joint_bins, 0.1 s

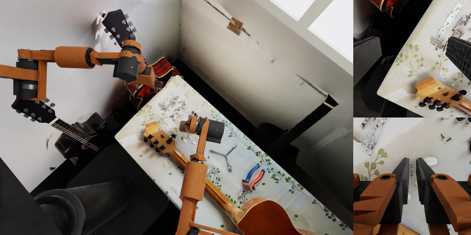R joints 140 -100 -133 -34 27 72 -5, 483 -53 25, 11 8 -99, 59 -81 0, 9. L joints -113 -92 141 -82 -17 98 -85, 464 181 122, 0 0 -100, 56 -83 0, 72. Camera 318 -137 979, 17 17 -97, 70 -71 0

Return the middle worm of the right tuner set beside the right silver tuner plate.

128 129 129 128 128 128 129 31 128 128 128 128 128 128 128 255
